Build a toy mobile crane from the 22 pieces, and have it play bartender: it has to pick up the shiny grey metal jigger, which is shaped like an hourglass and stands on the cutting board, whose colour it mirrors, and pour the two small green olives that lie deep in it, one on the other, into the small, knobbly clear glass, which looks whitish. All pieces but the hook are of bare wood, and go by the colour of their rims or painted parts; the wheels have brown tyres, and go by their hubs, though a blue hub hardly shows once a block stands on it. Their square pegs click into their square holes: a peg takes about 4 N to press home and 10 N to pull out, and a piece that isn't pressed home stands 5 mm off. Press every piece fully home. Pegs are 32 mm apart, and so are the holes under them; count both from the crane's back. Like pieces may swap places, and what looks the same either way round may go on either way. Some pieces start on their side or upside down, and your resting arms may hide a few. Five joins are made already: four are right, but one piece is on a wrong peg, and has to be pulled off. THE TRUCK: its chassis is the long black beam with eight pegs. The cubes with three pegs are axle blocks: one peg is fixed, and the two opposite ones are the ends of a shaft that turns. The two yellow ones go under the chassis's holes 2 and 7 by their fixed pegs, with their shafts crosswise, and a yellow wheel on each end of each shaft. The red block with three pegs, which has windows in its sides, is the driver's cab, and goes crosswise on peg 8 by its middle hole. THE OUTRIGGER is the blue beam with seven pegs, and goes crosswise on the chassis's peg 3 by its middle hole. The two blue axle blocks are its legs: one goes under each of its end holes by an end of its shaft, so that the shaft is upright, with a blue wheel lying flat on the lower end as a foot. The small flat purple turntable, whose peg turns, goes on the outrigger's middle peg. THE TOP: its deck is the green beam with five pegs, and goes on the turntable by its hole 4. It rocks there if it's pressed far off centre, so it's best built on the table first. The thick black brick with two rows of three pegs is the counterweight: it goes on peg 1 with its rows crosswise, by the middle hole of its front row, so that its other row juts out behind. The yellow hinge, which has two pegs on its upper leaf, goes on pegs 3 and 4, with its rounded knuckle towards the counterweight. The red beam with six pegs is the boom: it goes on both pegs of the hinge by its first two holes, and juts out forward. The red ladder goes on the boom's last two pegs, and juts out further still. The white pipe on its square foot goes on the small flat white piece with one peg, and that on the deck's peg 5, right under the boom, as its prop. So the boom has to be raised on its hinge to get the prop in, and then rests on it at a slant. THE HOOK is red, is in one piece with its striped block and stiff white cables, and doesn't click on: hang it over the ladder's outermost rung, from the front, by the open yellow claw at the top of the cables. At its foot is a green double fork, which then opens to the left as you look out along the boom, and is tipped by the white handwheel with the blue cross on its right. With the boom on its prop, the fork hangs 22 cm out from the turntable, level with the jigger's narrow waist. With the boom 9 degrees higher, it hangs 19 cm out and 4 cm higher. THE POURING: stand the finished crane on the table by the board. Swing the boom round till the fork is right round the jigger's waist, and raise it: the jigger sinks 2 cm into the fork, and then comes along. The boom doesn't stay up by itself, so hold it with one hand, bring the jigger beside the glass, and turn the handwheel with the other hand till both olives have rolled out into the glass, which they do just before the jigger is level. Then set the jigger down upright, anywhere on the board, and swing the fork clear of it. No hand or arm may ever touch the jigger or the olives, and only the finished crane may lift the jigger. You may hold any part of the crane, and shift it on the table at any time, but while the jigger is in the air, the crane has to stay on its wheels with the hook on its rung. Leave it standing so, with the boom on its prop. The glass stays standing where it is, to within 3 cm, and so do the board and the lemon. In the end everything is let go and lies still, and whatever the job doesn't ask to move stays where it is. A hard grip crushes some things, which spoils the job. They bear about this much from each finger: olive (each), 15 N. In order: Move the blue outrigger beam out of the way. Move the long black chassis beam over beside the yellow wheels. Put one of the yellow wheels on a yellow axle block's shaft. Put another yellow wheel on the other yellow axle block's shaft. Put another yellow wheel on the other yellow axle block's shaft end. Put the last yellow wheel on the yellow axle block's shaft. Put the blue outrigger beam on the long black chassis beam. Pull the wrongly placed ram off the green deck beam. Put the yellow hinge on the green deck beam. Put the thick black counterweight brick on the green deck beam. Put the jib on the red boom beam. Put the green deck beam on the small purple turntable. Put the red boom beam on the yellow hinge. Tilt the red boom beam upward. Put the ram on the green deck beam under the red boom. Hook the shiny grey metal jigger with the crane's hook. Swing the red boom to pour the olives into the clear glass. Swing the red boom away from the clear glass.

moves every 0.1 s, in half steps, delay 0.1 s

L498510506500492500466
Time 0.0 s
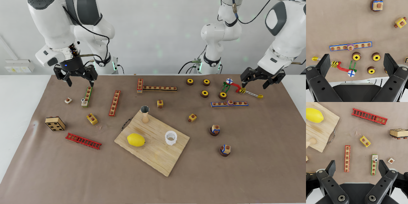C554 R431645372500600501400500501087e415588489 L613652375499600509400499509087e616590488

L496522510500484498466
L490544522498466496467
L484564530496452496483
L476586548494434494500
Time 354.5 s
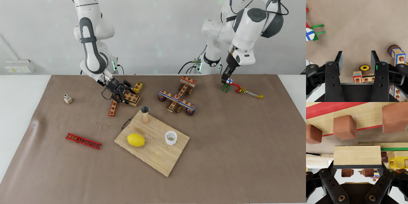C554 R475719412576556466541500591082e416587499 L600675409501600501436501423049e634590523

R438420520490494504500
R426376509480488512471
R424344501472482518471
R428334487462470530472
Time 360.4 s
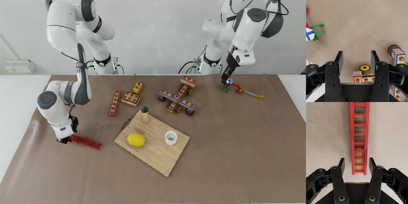C554 R398722351490599506470503405053e412605456 L600675409501600501436501423049e634590523

R498522496
R498516496
R500510498
R500506498
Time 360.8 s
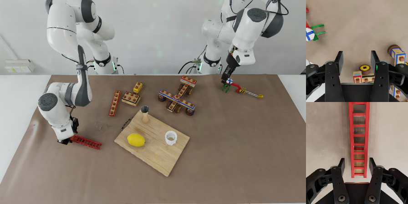C554 R398724351490599507470503405053e411606455 L600675409501600501436501423049e634590523

R500504498
R500506500
R500504502
R500502504500498502460
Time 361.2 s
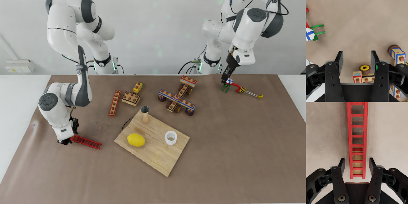C554 R398725350490599505470502405053e411606455 L600675409501600501436501423049e634590523

R500500502500498502460
R502498502500500500460
R502498502500500500463
R502498502500500500468
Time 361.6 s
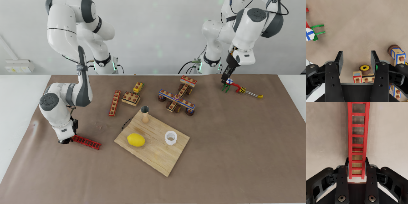C554 R398725350490599505471502404032e412606455 L600675409501600501436501423049e634590523

R502498502500500500468
R502498502500500500468
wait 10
R500484502
R500470500
R514452514498514500490
R530442530498526500490
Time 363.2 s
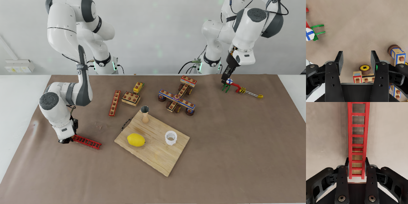C554 R398723350490599504470500405032e412604457 L600675409501600501436501423049e634590523

R556446556496548498490
R575454579496564496490
R591466595496576496490
R597474603494582494490
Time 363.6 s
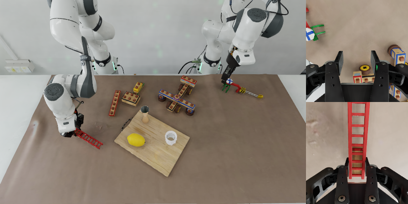C554 R408716358491600503445498417032e414599465 L600675409501600501436501423049e634590523

R597478605494586492490
R597480601492588492490
R595480599492588490490
R597480597492588490490
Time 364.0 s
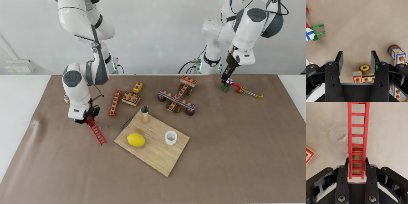C554 R423714373493600504415496448032e417593476 L600675409501600501436501423049e634590523

R595480591492584488490
R593482583492580488490
R583486573494572488490
R574490563496564488490
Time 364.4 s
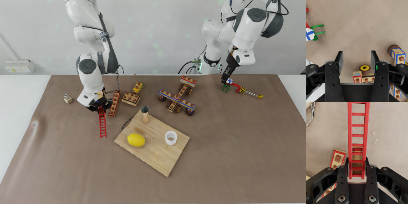C554 R437713387496600502401496485032e417589487 L600675409501600501436501423049e634590523

R556504546496552490490
R544516532498540490490
R528524516498526492490
R520526504500516492490
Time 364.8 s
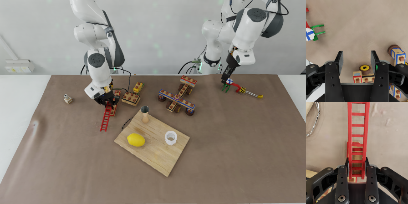C554 R443715394497600501400497506032e417588491 L600675409501600501436501423049e634590523

R514514494500512492490
R514506490500510492490
R514502486500508492490
R514500486500508494490
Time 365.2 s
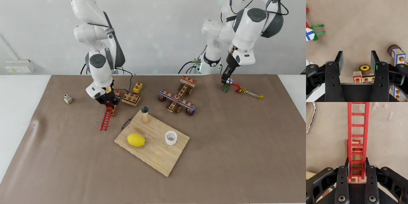C554 R443717395498600501400498507032e417588491 L600675409501600501436501423049e634590523

R514500486500508494490
R514500486500506494490
R512500486500506494490
R508500488
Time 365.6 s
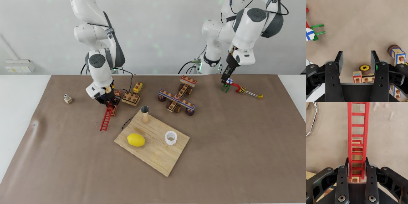C554 R444717395500600500401500510032e417588491 L600675409501600501436501423049e634590523

R506502488
R502502490
R500504492
R500504496
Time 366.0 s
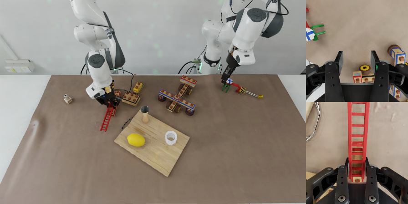C554 R445717394501600500401501511032e417588491 L600675409501600501436501423049e634590523

hold
hold
hold
R498498502
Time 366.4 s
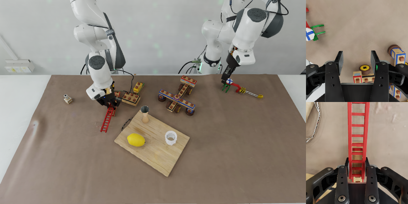C554 R445717393501600501401501511032e418588490 L600675409501600501436501423049e634590523

R498498502
R498498502
R498498502
R498498502
R498498502
R498498502
R498498502
R498498502
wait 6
R500500502502498500490
R500502502
R498504502504498500490
R500506500
R500506500504498500490
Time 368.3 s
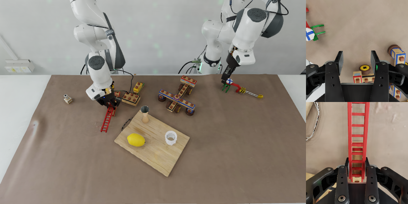C554 R445717394501600502400501510032e418588490 L600675409501600501436501423049e634590523

R500508498
R500508496
R500508496504500500490
R502510496
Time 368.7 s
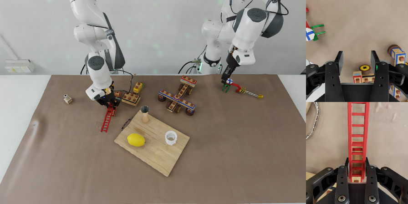C554 R444718394501600502400501509032e418588490 L600675409501600501436501423049e634590523

R502510494
R502510492
R502510492
R502510492
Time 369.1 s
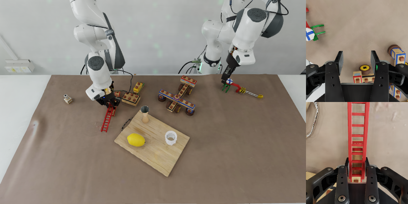C554 R444718394501600503400501509032e418589489 L600675409501600501436501423049e634590523

R502510492
R502508494
R500504498
R500502500
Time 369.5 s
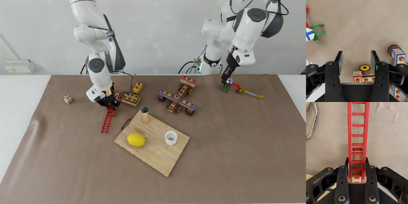C554 R445719393501600504400501509032e418589487 L600675409501600501436501423049e634590523

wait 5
R498500502
hold
hold
R498502502
hold
hold
R500504502
R500506502
R500506502
R500508500
R502506498
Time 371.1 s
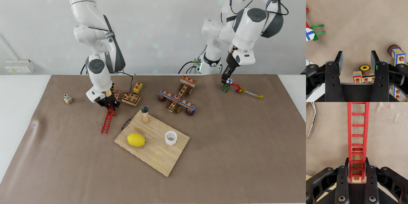C554 R445720394501600505400500509032e418589487 L600675409501600501436501423049e634590523

R502504498
R502504496
R502504496
R502504498
R502504498
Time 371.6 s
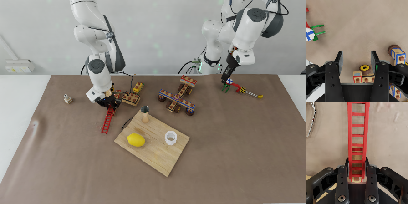C554 R444720394501600504400500509032e418589487 L600675409501600501436501423049e634590523

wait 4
R500508506502500500490
R496516512504500502490
R496526516
R494534520506500502490
R494544522508500502490
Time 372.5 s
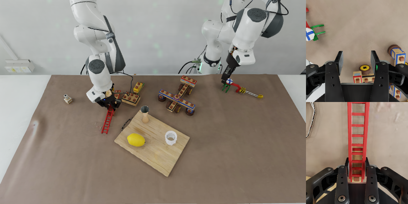C554 R444721394501600504400501509032e418589486 L600675409501600501436501423049e634590523

R492552526510500502490
R492550526510500504490
R492546526510500504490
R492544524508500502490
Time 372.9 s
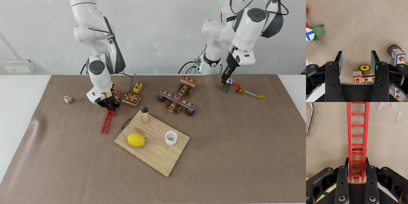C554 R444722394501600504400501509032e419590486 L600675409501600501436501423049e634590523

R492544524508500502490
R494532518506500502490
R496522512
R498512506502500502490
R500504502
R500504502
R500504502
R500504502
R500504502
R500504502
R500504502
R500504502
R500504502
R500504502500500500518
R498504502500500500518
R498504502500500500518
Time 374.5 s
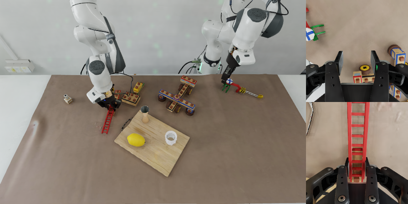C554 R444722394501600504400501509037e419590486 L600675409501600501436501423049e634590523

R498504502500500500513
hold
R498494496
R498492496
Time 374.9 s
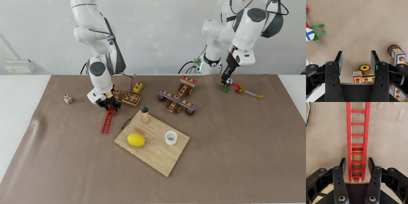C554 R444724395501600505400500509050e419590485 L600675409501600501436501423049e634590523

R500492496
R500492498
R500492500
R500492500
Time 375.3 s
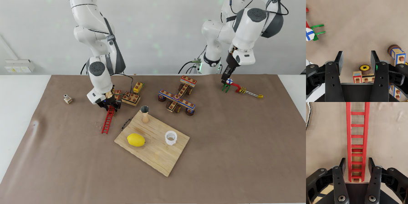C554 R444723394501600505400500509050e419590485 L600675409501600501436501423049e634590523

R500478500
R500462500
R512438516498488498500
R522420534498474496500
R545424566496450492536
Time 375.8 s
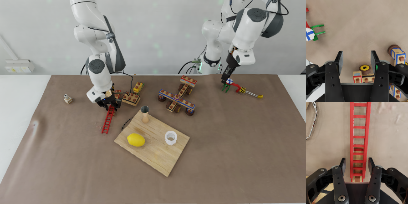C554 R446718394501600503400501505050e418589489 L600675409501600501436501423049e634590523

R561436592494434488536
R575460619492420486535
R581476631490414486522
R583484633486412486510
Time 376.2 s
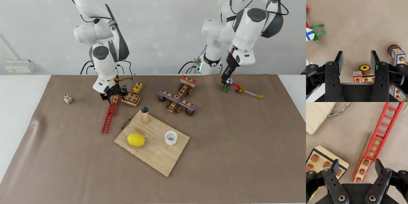C554 R456710405506600501406506467086e415587502 L600675409501600501436501423049e634590523

R583488629484412486500
R579490623482416488500
R575490617482418488500
R567492605482428488500
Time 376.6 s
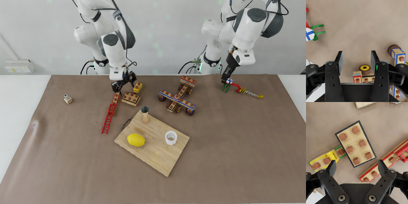C554 R469709421512599497431506428085e411586514 L600675409501600501436501423049e634590523

R559494594484434490500
R547506576486448492500
R542518560490460492500
R530526540494474494500
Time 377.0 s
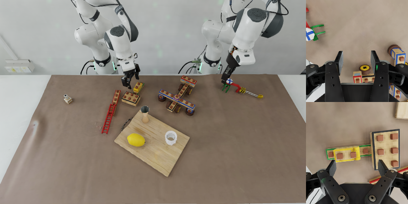C554 R478709432516598493455501411085e406587519 L600675409501600501436501423049e634590523

R520532524498486494500
R512524516500494496500
R510518510
R512512510
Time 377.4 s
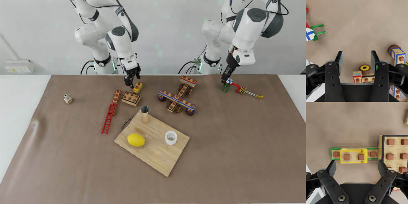C554 R478712434518598491460499408085e405587520 L600675409501600501436501423049e634590523

R512510508
R512510508
R514510508
R512510508
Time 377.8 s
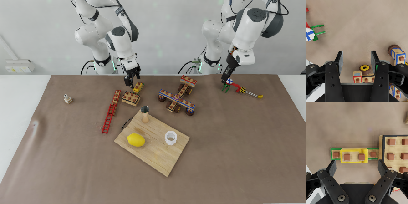C554 R479712435518598492460500408085e406587519 L600675409501600501436501423049e634590523

R508508506
R504506502
hold
hold
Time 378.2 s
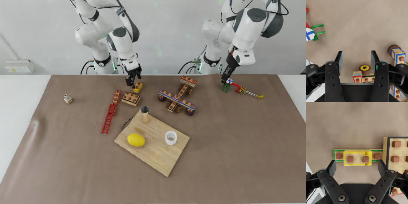C554 R480713436519598493461501408085e406587518 L600675409501600501436501423049e634590523

R498498496
R500496498
hold
hold
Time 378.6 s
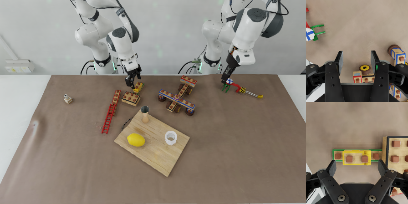C554 R480714435519598493461501408085e406587517 L600675409501600501436501423049e634590523

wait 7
R500510500
R502520500
R502520500
R504526498
R504530498
R504532498
